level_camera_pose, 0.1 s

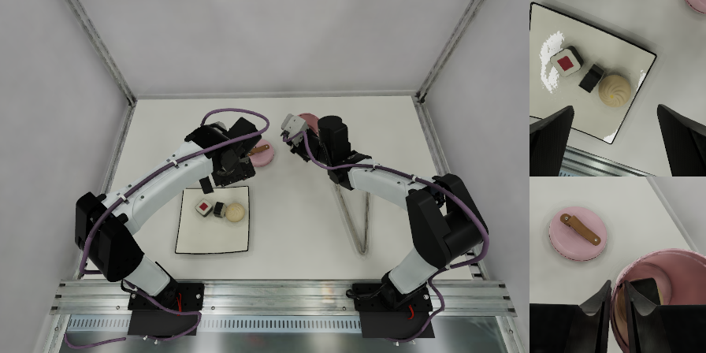R 65 697 519, -65 36 67, 53 -41 74, 11. L -123 684 379, -21 89 40, 91 3 41, 85. Camera 846, -2 87 50, 100 3 0
R516674380435536567553459574011 L469671345479589540591503541085

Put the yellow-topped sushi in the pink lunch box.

R516675378443549565566481572000 L471678340475589538576494564086
